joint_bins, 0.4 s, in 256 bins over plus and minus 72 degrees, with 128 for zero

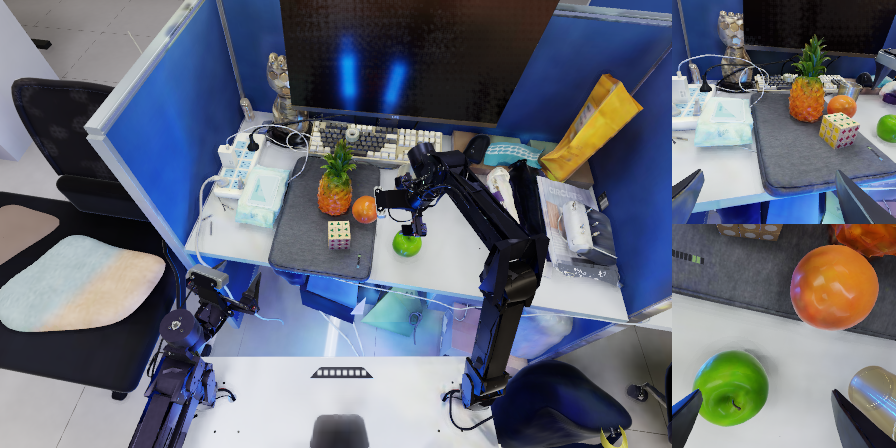R joints 16 112 102 -66 -11 -79, 410 -160 125, 15 24 -96, 98 7 17, 87. L joints -11 1 3 -4 13 -4, 232 224 164, 92 -39 -7, -38 -92 10, 88. Camera -116 19 902, 54 -1 -84, 0 -100 1

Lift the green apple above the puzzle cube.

126 130 132 112 136 132 255 128 128 128 128 128 128 255
